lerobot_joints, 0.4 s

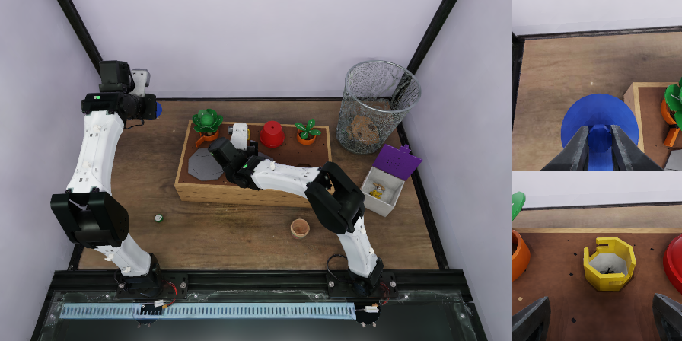R joints 54 121 88 -7 46 32, 419 55 145, 89 -1 -45, -2 -100 -1, 70. L joints 2 96 100 -50 5 5, 450 317 288, 69 -5 -72, -6 -100 0, 15. Camera -177 4 938, 53 0 -85, -1 -100 0
{"right_j1.pos": 53.8, "right_j2.pos": 120.7, "right_j3.pos": 88.0, "right_j4.pos": -6.9, "right_j5.pos": 46.3, "right_j6.pos": 31.5, "right_grip.pos": 75, "left_j1.pos": 2.3, "left_j2.pos": 96.1, "left_j3.pos": 99.8, "left_j4.pos": -50.5, "left_j5.pos": 4.7, "left_j6.pos": 4.9, "left_grip.pos": 16}

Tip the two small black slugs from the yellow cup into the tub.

{"right_j1.pos": 53.5, "right_j2.pos": 121.7, "right_j3.pos": 90.2, "right_j4.pos": -8.1, "right_j5.pos": 48.4, "right_j6.pos": 32.0, "right_grip.pos": 75, "left_j1.pos": 2.3, "left_j2.pos": 96.1, "left_j3.pos": 99.8, "left_j4.pos": -50.5, "left_j5.pos": 4.7, "left_j6.pos": 4.9, "left_grip.pos": 0}
